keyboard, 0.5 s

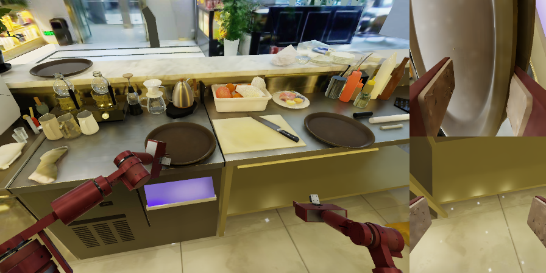R 415 706 462, 1 67 75, 100 1 -2, 74. L -169 597 613, 24 67 70, -21 74 -64, 31. Base. Camera 648, 0 61 79, 100 -1 0

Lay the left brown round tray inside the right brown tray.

L> a8 r11 s28
